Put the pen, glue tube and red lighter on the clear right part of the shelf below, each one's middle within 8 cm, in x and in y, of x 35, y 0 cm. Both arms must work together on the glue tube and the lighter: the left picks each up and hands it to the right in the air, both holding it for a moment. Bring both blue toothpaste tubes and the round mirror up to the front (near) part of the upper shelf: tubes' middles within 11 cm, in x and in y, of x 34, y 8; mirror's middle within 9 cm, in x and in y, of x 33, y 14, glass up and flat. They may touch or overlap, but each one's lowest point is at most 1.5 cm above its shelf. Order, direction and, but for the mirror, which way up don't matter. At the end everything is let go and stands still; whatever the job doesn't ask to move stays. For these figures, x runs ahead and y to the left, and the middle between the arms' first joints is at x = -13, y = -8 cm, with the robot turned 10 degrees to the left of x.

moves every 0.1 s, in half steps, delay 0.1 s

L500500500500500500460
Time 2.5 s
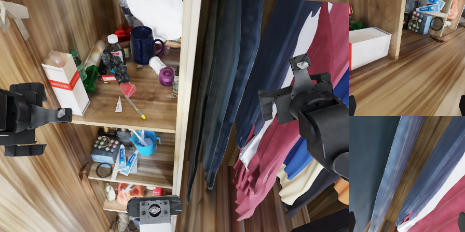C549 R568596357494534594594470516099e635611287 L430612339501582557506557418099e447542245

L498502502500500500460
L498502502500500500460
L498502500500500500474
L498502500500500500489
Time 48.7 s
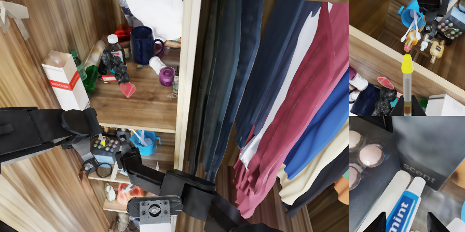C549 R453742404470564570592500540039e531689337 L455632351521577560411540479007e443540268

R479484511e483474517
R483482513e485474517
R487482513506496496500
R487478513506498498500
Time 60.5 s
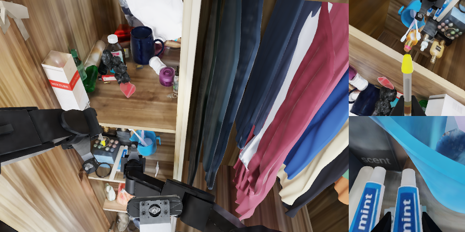C549 R462744401485558580599515507029e531696331 L455632351521577560411540479006e443540268

R496500496
hold
hold
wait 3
R498494498500500500490
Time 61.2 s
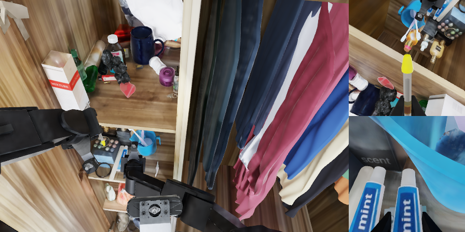C549 R462744401485558580599515507029e531696331 L455632351521577560411540479006e443540268

R498488500
R490474495
R488462495
R481444487
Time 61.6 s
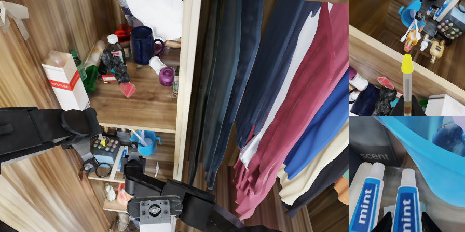C549 R462744399487561578599514506028e531696331 L455632351521577560411540479006e443540268

R475428481508498502490
R470414464508496504490
R473408450508494506490e511482521
R485400441523484511490e539498510
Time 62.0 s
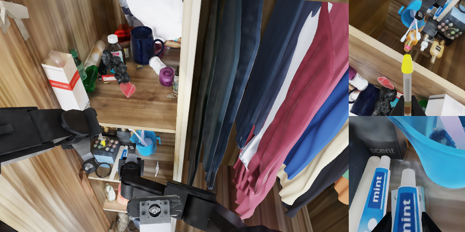C549 R462736389489562578599513503028e535696331 L455632351521577560411540479006e443540268

R497390442537478516490
R510396432539478518490
R507414414533476518490
R503412412533476518490
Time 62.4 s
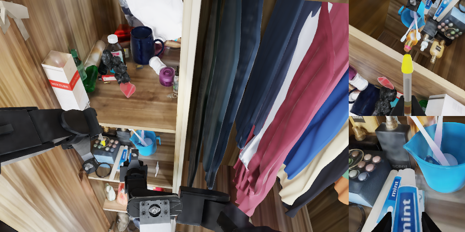C549 R466719377474540588596518520028e546698330 L455632351521577560411540479006e443540268

R507404418535478518490
R509410418535478518490
R513412419535478518490e546516475
R517412417533480516490e541514476
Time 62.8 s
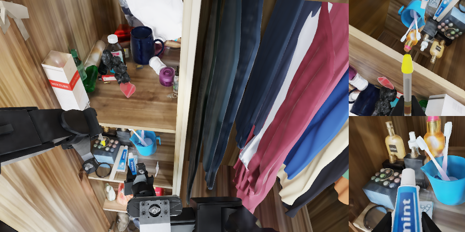C549 R470701363460511591591519537028e555701327 L455632351521577560411540479006e443540268

R519414417529480514490
R518396429531484512490
R519382441531490510490e496466542
R512362461532494504490e459434580
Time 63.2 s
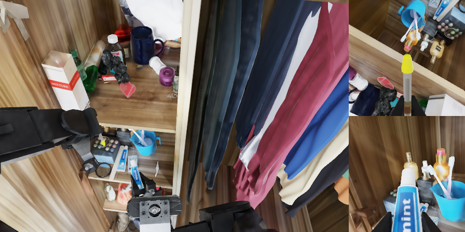C549 R475686347453491588587515548028e560700326 L455632351521577560411540479006e443540268

R514366473526500502490
R495360480528498498490
R507366490518508501490
R524364497514514505490e478532471
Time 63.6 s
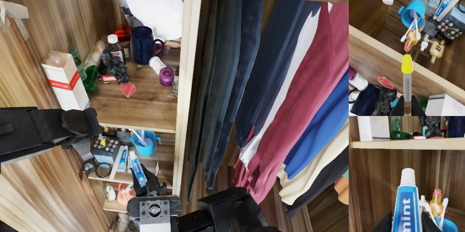C549 R479663344455481587589499545028e558696332 L455632351521577560411540479006e443540268

R522354497516512505490e458506498
R521360525506508506490
R513374553496504502490
R508396567498504502490e478440561
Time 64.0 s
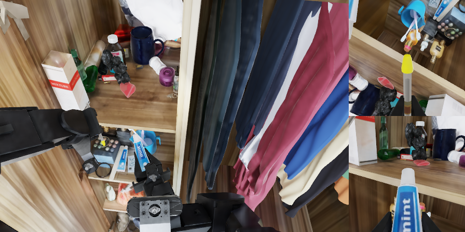C549 R482645350460488591592493539028e555696332 L455632351521577560411540479006e443540268

R500428564492498506490e486458537
R496464564482498501490
R499462544
R497462552496502500490
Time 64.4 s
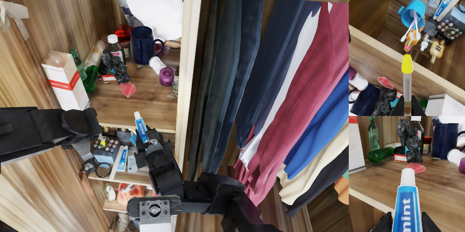C549 R483638361458498591591496542028e555688339 L455632351521577560411540479006e443540268

R490482566484498497490e497470522
R497470582486504495490e498462528
R501474554492504500490
R497472546496504500490
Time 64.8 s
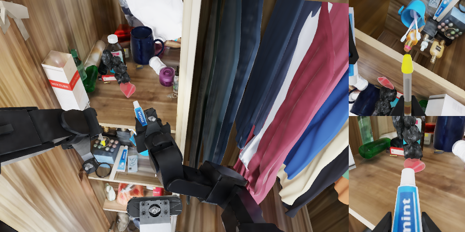C549 R481640372456512589590499544028e556684343 L455632351521577560411540479006e443540268

R493482548492500500490
R495478554492504498490
R499478546494504498490
R498476536498502500490
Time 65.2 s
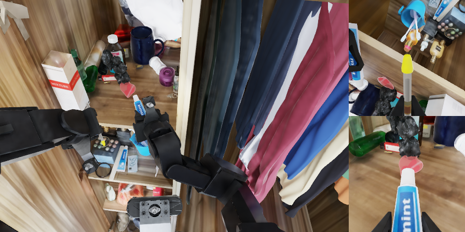C549 R479641379455522587589501545028e556681345 L455632351521577560411540479006e443540268

R498484528500502500490
R497490524500502498490
R499496524498504498490e503476514
R499500524e505474514
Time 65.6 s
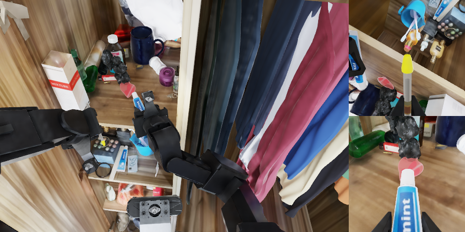C549 R479641381455524586589502546028e557679346 L455632351521577560411540479006e443540268

R499502524500504496490
R497508522496502494490
R497508522496504494490
R499504520498504496490
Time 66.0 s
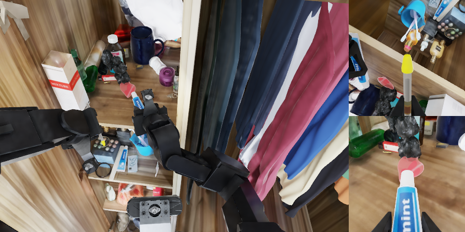C549 R478641382455525586589502546028e557677347 L455632351521577560411540479006e443540268

R499500518
R499500516
R501500516
R501500516
R501500516
R501500516
R501500516
R501500516500504498514
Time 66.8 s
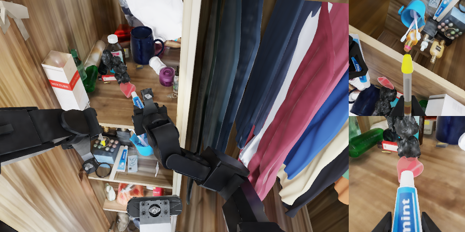C549 R478641383455525586589502546028e557677347 L455632351521577560411540479006e443540268

R501500516500504498512
R499496512502504498509
R498490502
R496490500
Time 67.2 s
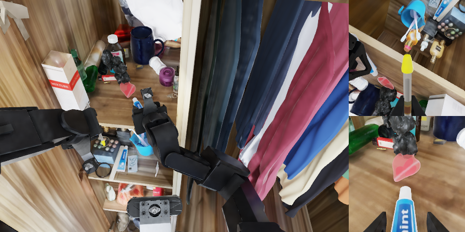C549 R479643385457527586589501545039e557677347 L455632351521577560411540479006e443540268

R498490500
R502476474510498507500
R507462448515496511500
R504458424517490513500
R505468412513486517500
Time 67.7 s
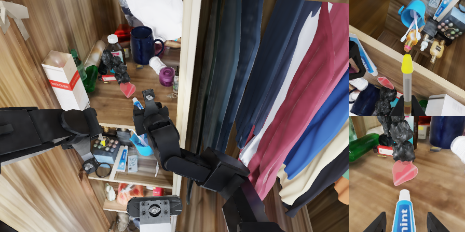C549 R480637379457517589590501544039e557677347 L455632351521577560411540479006e443540268

R503484408505484520500e497522488
R503496412503482520500e495528484
R493496417499476522500
R494500426492472528500
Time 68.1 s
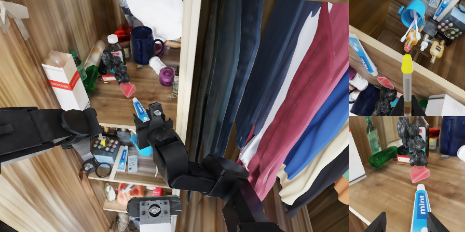C549 R481635367449509585586509551039e557680345 L455632351521577560411540479006e443540268

R488502435488468529500
R491500443486470529500
R495494452486474529500
R493494451486472529500
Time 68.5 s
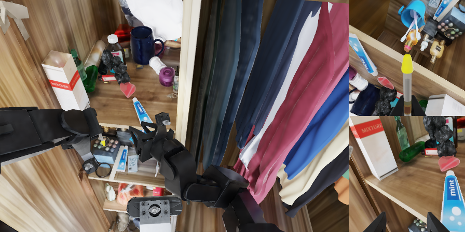C549 R478636356430506571570528566039e557688339 L455632351521577560411540479006e443540268

R491492449486472531500
R495492452486474531500
R493492451486472531500
R497492456486476531500
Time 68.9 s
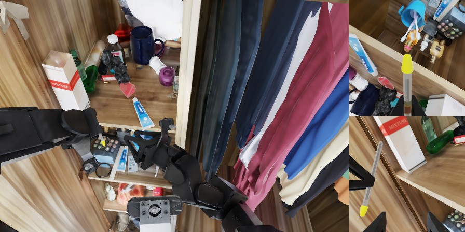C549 R475637349417499555549546574039e557697331 L455632351521577560411540479006e443540268

R494492460484476529500
R488492459482476529500
R480492473478484529500
R465498480472486526500
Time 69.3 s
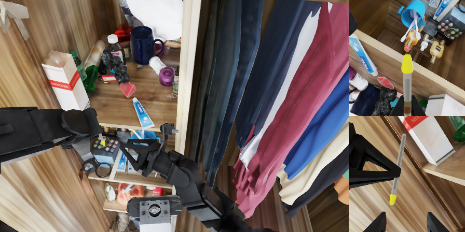C549 R471637342410490542528562574039e553705321 L455632351521577560411540479006e443540268

R454498495477490519500
R455502513481498511500
R463502514486500507500e470494506
R467500508490498505500e483490515
